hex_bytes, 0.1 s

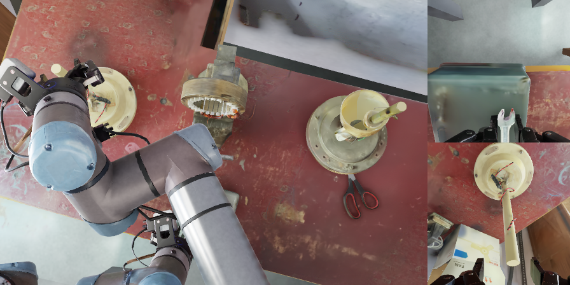R -281 691 241, -32 71 62, -90 -2 -44, 61. L -72 980 -65, 8 95 30, -96 -1 27, 24. Camera 1058, 0 99 16, 100 0 0

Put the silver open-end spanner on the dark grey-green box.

80C7F37F9800800800543800800800800800800F4B
